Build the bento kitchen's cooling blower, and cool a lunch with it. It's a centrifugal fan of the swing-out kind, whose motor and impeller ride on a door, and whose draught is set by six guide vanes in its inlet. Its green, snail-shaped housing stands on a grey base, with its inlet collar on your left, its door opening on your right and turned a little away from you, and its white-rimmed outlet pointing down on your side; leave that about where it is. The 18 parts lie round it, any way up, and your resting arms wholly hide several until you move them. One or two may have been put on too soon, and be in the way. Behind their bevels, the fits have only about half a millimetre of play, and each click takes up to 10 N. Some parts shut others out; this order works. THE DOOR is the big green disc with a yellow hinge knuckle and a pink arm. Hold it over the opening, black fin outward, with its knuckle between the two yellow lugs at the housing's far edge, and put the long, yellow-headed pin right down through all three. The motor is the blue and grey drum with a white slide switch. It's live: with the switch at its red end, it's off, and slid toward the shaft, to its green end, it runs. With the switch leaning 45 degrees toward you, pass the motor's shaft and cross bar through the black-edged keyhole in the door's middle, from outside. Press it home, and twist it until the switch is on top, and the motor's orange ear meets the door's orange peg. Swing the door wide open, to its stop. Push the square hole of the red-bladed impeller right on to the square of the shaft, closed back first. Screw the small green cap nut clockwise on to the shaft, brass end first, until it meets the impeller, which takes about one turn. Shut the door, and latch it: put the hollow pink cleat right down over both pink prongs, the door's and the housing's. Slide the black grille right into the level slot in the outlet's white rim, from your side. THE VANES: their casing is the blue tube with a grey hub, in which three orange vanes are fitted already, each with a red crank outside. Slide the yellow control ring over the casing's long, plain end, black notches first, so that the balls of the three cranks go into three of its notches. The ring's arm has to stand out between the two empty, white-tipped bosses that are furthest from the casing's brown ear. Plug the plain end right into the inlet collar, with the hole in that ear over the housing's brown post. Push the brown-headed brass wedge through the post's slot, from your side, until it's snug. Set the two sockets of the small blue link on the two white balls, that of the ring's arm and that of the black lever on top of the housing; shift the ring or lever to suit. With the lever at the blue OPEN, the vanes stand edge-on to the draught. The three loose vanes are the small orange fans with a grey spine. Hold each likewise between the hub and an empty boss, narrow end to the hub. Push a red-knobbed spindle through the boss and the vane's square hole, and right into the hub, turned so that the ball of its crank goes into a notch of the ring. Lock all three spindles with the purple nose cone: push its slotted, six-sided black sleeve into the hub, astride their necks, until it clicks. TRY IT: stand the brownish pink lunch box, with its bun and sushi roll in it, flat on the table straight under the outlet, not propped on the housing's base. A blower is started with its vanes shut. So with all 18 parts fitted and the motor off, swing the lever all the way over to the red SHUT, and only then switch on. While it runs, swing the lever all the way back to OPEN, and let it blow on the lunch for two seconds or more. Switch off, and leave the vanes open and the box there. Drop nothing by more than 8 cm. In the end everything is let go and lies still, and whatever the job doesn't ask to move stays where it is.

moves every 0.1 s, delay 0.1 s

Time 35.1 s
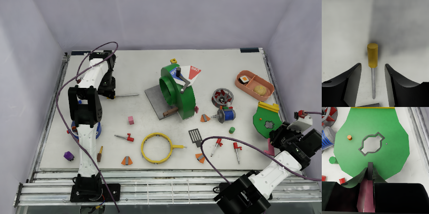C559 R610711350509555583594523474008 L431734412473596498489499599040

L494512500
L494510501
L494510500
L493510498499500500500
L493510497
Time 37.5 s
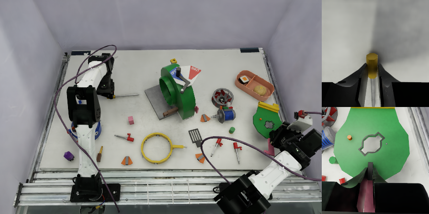C559 R610711350509555583594523474008 L429738412473596498488498599016

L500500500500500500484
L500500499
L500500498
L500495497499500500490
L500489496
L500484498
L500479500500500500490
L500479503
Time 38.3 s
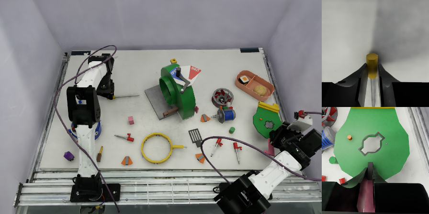C559 R610711350509555583594523474008 L429737411473596497488500599017

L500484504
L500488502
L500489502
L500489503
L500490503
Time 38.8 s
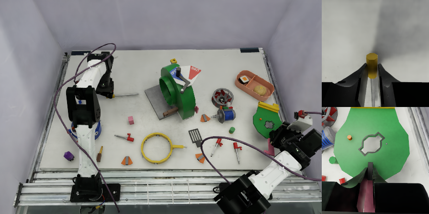C559 R610711350509555583594523474008 L429735411473596497488500599017

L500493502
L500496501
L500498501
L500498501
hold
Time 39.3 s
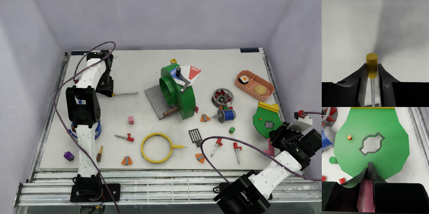C559 R610711350509555583594523474008 L429733411473596498488499599017

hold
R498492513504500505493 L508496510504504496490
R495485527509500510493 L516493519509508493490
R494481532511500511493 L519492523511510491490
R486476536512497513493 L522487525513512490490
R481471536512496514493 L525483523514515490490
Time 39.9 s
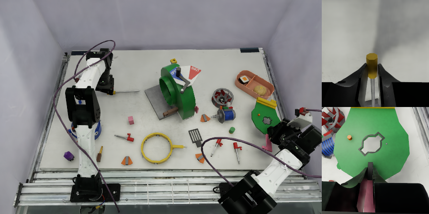C559 R608710355505552585592532476008 L431731414477597504493494600017

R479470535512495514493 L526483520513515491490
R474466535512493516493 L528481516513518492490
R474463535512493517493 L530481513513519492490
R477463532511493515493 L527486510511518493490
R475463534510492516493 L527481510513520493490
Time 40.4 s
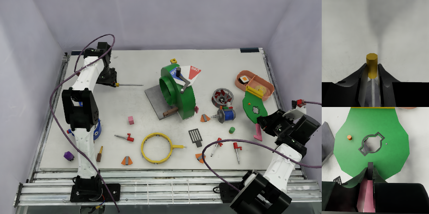C559 R598705365488544589584553486008 L437722420487597522508479597017

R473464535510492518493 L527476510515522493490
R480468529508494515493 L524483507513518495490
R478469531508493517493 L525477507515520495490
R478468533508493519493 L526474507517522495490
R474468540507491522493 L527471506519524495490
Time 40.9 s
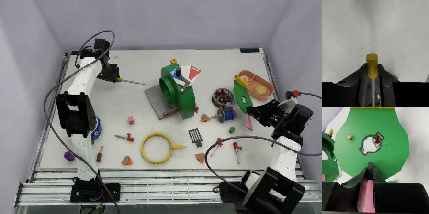C559 R588700374471536589570571495008 L442711420497593537525465590017

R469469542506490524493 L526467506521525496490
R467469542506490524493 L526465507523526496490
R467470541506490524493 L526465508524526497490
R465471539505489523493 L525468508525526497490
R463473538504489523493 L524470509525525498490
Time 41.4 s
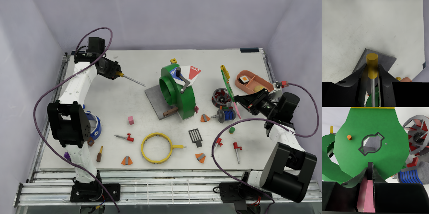C559 R576699387450526583545589500008 L447698419510583555545447572017

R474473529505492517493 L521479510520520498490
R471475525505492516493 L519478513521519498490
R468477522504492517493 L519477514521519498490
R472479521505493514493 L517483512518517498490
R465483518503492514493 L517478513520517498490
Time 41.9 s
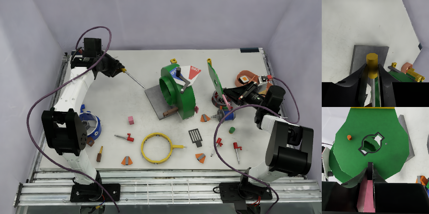C559 R563698395436515575522597500008 L452689419523570567557434549017

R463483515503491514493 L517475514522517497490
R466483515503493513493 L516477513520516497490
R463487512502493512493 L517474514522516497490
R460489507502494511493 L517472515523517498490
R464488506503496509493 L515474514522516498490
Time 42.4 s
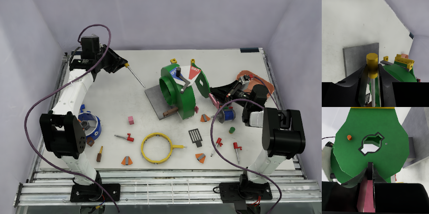C559 R549700397424508565506600496008 L456681421535558574562427528017

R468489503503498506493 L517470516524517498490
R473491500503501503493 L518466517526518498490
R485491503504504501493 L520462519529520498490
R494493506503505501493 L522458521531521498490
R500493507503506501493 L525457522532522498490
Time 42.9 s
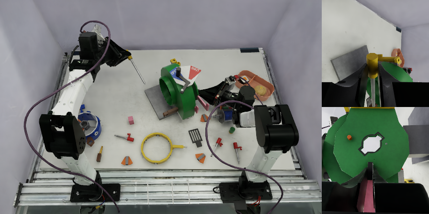C559 R536700394418504558501600495008 L461671424548540578563423501017

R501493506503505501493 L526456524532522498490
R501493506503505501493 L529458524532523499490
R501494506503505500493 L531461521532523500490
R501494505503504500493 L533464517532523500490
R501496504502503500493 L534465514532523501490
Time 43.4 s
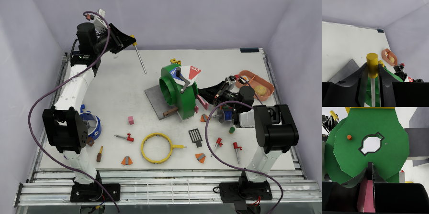C559 R536699395420503560501600496008 L468656431564516575559427465017

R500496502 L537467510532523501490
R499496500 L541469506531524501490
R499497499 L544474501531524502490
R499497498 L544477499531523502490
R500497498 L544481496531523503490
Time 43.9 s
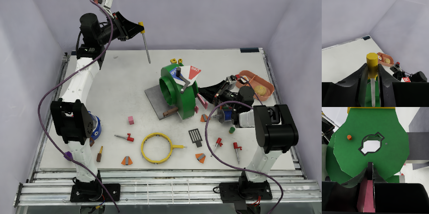C559 R537699396422502562501600497008 L479644434580496560548443433017

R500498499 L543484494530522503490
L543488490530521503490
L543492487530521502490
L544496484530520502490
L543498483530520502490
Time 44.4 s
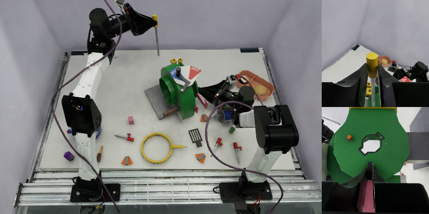C559 R537698396422502562501600498008 L493635431591483537530468410017

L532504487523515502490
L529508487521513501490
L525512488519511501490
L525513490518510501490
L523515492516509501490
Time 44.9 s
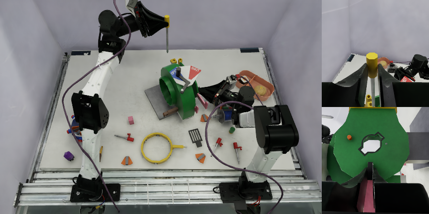C559 R537698396422502562501600498008 L503632426596477518516491402017

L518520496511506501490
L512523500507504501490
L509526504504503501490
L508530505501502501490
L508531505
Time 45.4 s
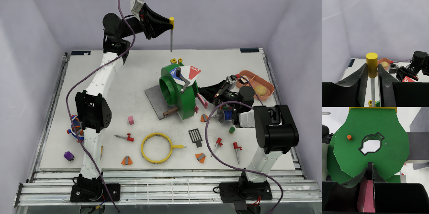C559 R537698396422502562501600498008 L507632423596476511511501401017

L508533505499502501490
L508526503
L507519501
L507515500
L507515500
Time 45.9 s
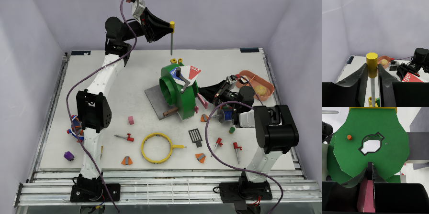C559 R537698396422502562501600498008 L507637425597477511511499401017

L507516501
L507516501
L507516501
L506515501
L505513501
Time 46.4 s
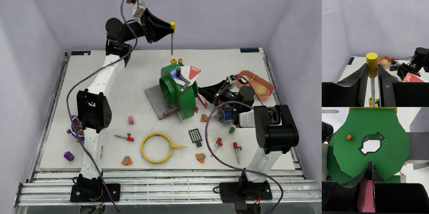C559 R537698396422502562501600498008 L508638424597476510511500401017

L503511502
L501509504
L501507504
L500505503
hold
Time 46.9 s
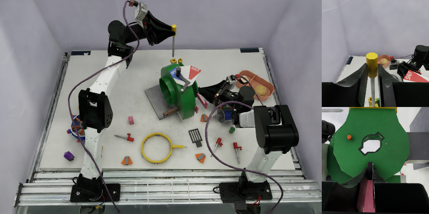C559 R537698396422502562501600498008 L509641424597476509509501400017

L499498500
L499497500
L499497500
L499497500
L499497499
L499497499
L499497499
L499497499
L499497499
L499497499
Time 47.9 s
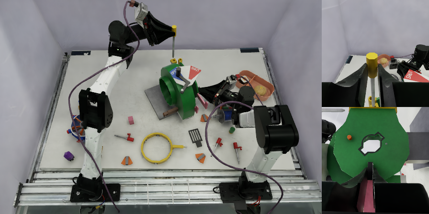C559 R537698396422502562501600498008 L509642425597477509509500400017

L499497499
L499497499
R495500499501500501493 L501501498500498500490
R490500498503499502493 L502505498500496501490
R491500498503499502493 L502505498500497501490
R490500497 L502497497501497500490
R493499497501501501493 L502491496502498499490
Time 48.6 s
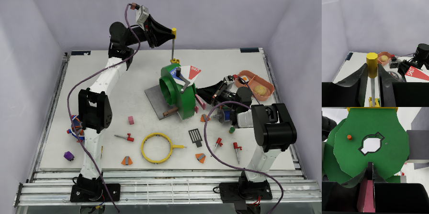C559 R534699395420500560500600499008 L509645425597479511511498401017

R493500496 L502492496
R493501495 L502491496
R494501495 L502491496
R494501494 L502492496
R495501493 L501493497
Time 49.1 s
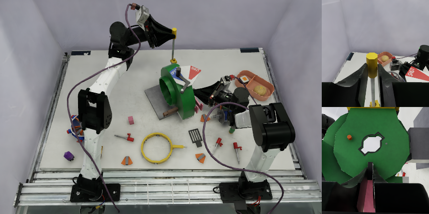C559 R530699394419500559499600499008 L510645425597479512512499401017

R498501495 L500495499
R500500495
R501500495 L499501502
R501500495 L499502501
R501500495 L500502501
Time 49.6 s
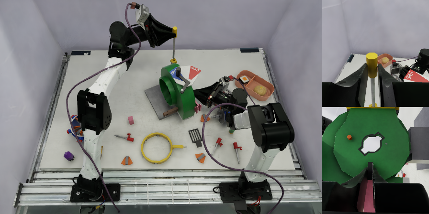C559 R529699394420500560499600499008 L510643424597478512513500401017

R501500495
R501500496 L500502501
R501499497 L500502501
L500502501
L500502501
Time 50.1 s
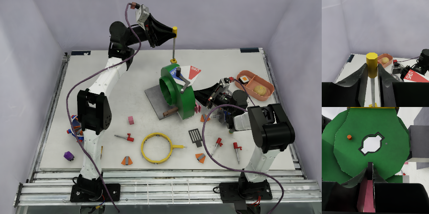C559 R530699393421499561499600500008 L510643424597478512513500401017

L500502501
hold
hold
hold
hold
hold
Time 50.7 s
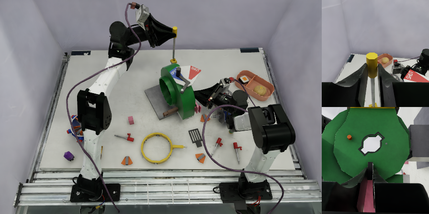C559 R530699392421500561499600499008 L510643424597478512513500401017

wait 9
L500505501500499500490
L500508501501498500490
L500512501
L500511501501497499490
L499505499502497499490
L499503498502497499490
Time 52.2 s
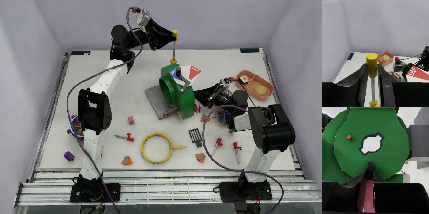C559 R530699392421500561499600499008 L511649425597478514513498401016

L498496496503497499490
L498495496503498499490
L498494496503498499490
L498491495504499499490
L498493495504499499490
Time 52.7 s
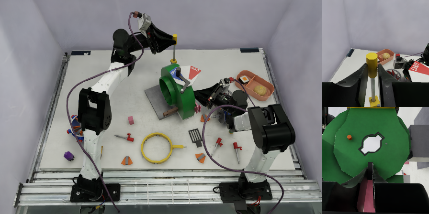C559 R529699393421500561499600499008 L511653425597479515515497401016

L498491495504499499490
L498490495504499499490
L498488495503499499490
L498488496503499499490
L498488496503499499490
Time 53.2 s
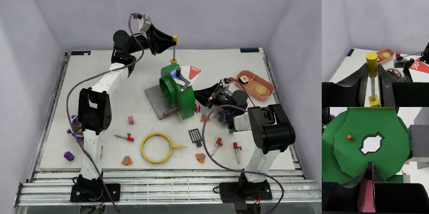C559 R529699393421500561499600499008 L511654425597479515515497401016

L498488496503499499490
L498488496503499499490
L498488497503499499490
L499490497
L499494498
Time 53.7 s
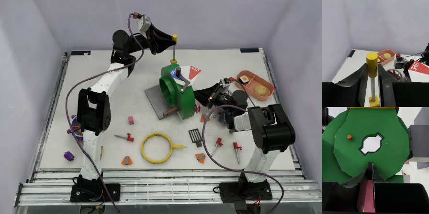C559 R529699393421500561499600499008 L510652424596478515515499401017

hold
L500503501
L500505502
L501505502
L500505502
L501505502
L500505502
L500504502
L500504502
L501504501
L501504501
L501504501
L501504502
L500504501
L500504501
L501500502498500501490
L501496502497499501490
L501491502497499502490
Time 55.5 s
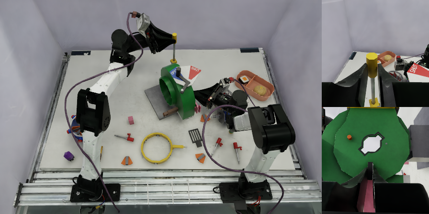C559 R529699393421500561499600499008 L510650424596477515516501401017

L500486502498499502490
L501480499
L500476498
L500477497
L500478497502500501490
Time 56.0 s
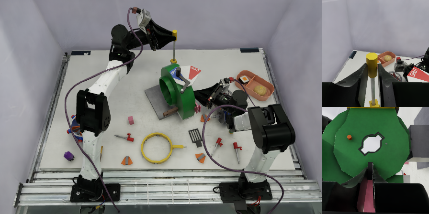C559 R529699393421500561499600499008 L510647425596479517517498402017

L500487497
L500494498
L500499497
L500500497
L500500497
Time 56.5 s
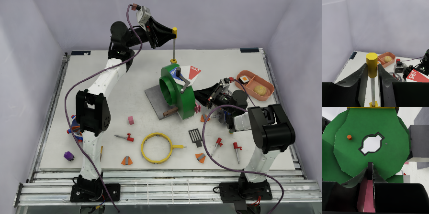C559 R529699393421500561499600499008 L510645425596479518518498402017

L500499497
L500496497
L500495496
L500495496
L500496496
